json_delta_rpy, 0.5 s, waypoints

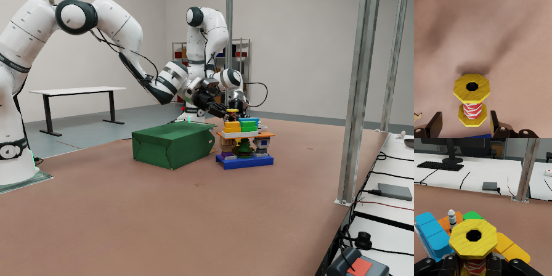R 525 100 192, 87 19 -47, 21 -98 0, 29. L 400 364 66, 34 -46 -82, 81 59 1, 62. Camera 1120 -907 397, -57 79 -24, 81 58 0

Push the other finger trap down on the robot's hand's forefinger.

{"right": {"position": {"x": -13.4, "y": -4.9, "z": 6.0}, "rotation": {"roll": -1.0, "pitch": 2.3, "yaw": -0.1}, "grip": 0.44}, "left": {"position": {"x": 16.9, "y": -14.2, "z": -39.7}, "rotation": {"roll": 1.1, "pitch": 1.3, "yaw": -1.0}, "grip": 0.69}}
